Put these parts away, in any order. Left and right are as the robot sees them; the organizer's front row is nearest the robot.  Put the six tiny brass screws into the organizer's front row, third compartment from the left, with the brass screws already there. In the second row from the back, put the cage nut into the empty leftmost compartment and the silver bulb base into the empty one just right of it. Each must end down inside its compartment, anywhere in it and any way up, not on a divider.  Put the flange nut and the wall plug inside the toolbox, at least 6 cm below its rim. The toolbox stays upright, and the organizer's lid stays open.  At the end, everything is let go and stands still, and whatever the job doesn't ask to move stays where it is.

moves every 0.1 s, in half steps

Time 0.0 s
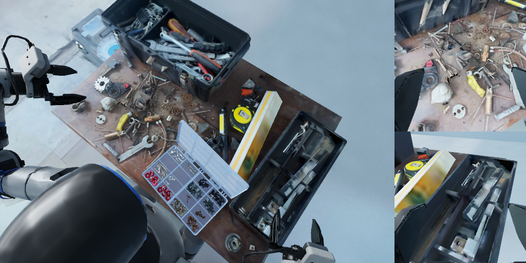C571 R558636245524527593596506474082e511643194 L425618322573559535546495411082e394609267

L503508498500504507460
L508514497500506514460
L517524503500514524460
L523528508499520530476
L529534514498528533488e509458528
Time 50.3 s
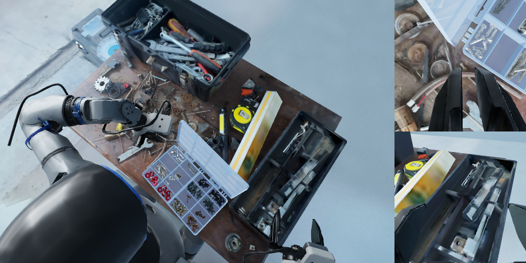C571 R558636245524527593596505474082e511643194 L476654297549586485482494402012e413607295

L488508574504470499500
L486512581504468499500
L484512575503470500500
L479516575503470500500
L476518578503468500500
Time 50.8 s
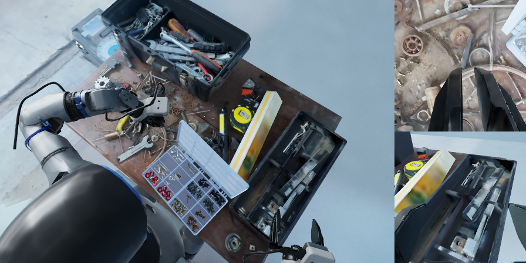C571 R558636245524527593596505474082e511643194 L474657311551586497503495400012e413608295

L475518573504470499500
L475518569504470499500
L476518563504472499500
L478516559504474499500
L480512548504480499500
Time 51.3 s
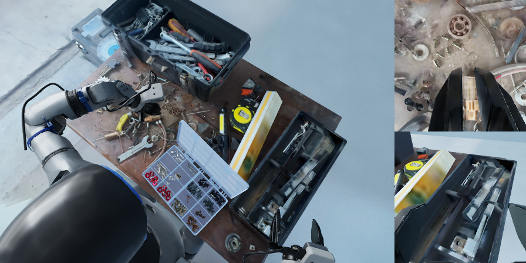C571 R558636245524527593596505474082e511643194 L469661323551586508522495403012e413610295

L486514539504484499500e502520499
L490516531504486499500e503524500
L495512528506488498500
L495506528507488500500
L496506522504490499500
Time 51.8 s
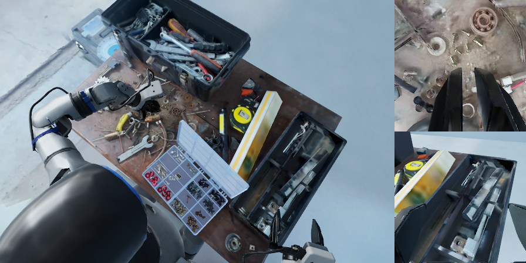C571 R558636245524527593596505474082e511643194 L468665327551585513531496405012e414615295

L495506521504492499500
L494504519504492499500
L495504518504494499500
L497504517504494499500
L497502517504494499500
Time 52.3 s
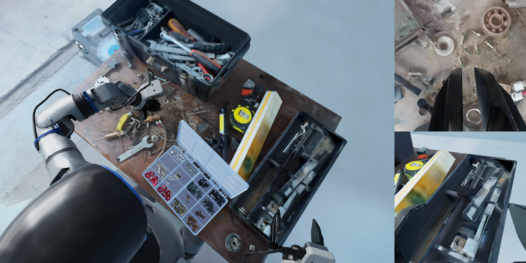C571 R558636245524527593596505474082e511643194 L468667330551585515534496406012e414616295

L496500512
L495498511
L496496508
L496496508
L497496507
L497494507
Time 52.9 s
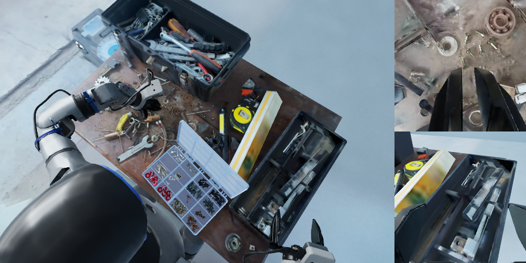C571 R558636245524527593596505474082e511643194 L468667330551585517536497407012e414617295

L497496507
L498498504
L500498503
hold
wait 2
L503500500
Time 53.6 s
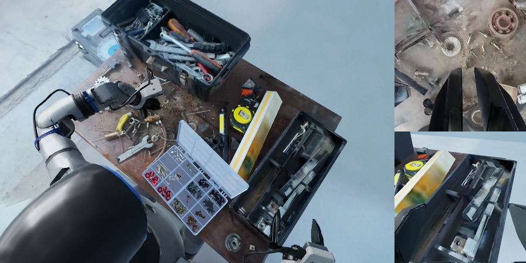C571 R558636245524527593596505474082e511643194 L468667331551584518536498407012e414616295

L506502501
L506506501
L506510498
L503514498
L503516498
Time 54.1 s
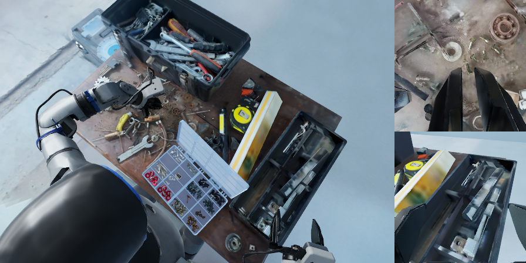C571 R558636245524527593596505474082e511643194 L469667332551584518536498407012e415617295

L500514497
L502512496
L502512496
L502512496
L499510496
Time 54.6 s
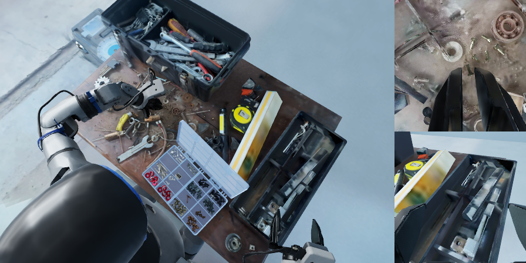C571 R558636245524527593596505474082e511643194 L469669332551584518536499407012e416618295

L499508496
L501506494
L501506494
L500504497
L500504497
L499504496
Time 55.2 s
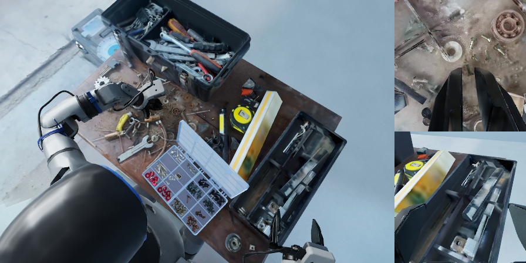C571 R558636245524527593596505474082e511643194 L469669332551584518536499407012e416618295

L500504497
L500504497
L499504496498502501489
L498504497498502501489
L499502496
L499502496
